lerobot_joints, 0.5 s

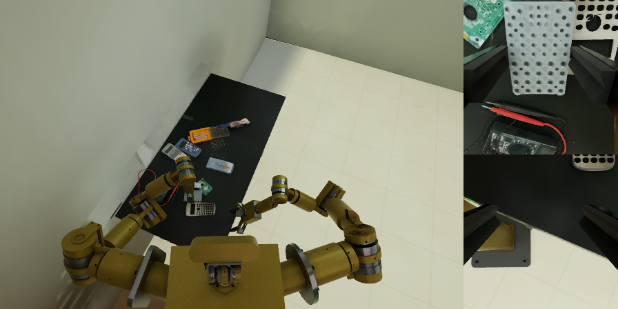R joints -54 73 44 -115 50 95 -9, 245 -31 55, 1 50 -86, 100 -2 0, 81. L joints 32 95 -41 -77 -43 120 19, 395 175 42, 0 1 -100, -100 4 0, 63. Camera -113 -6 1324, 51 -2 -86, -3 -100 1
{"right_j1.pos": -53.7, "right_j2.pos": 73.3, "right_j3.pos": 44.4, "right_j4.pos": -115.2, "right_j5.pos": 49.7, "right_j6.pos": 94.9, "right_j7.pos": -8.9, "right_grip.pos": 89, "left_j1.pos": 31.8, "left_j2.pos": 95.0, "left_j3.pos": -41.3, "left_j4.pos": -77.3, "left_j5.pos": -42.8, "left_j6.pos": 119.7, "left_j7.pos": 19.2, "left_grip.pos": 69}

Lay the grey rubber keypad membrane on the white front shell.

{"right_j1.pos": -53.7, "right_j2.pos": 73.3, "right_j3.pos": 44.4, "right_j4.pos": -115.2, "right_j5.pos": 49.7, "right_j6.pos": 94.9, "right_j7.pos": -8.9, "right_grip.pos": 90, "left_j1.pos": 36.6, "left_j2.pos": 102.6, "left_j3.pos": -37.3, "left_j4.pos": -81.4, "left_j5.pos": -39.9, "left_j6.pos": 121.4, "left_j7.pos": 10.6, "left_grip.pos": 64}
